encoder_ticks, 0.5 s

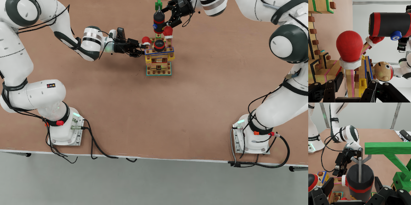R joints 30 14 6 -112 77 133 -113, 485 -2 303, -6 85 -52, 100 8 2, 88. L joints 17 37 -40 -132 -92 116 74, 386 90 161, -11 -99 -2, 1 -2 100, 55. Camera -307 -3 1138, 36 2 -93, 5 -100 -1
2387,2209,2115,774,2920,3562,761,88,2240,2467,1588,541,997,3370,2889,55

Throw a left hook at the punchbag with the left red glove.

2387,2248,2120,812,2932,3565,760,80,2234,2491,1588,556,990,3373,2902,48
